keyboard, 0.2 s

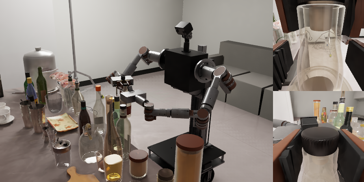R -74 601 1743, 26 1 -97, -97 0 -26, 32. L -73 638 1740, -52 0 86, 86 0 52, 57. Base. Camera 842, 0 34 94, 100 0 0

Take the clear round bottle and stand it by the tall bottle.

R> x11 L> x19
